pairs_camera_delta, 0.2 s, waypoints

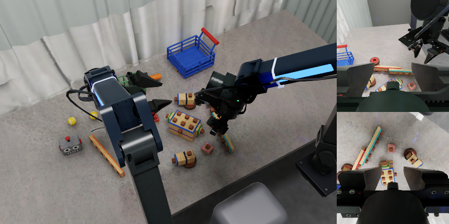R 156 41 1030, -18 49 85, -58 65 -50, 46. L -14 -54 952, 84 -10 53, 40 77 -49, 65. Camera 1037, -1 -59 -81

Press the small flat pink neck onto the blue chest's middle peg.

R: position x=-7 y=+17 z=+29 rotation rx=+2.5 ry=+0.9 rz=+3.8 grip=+1 | L: position x=+0 y=+0 z=+0 rotation rx=+0.0 ry=+0.0 rz=+0.1 grip=+1
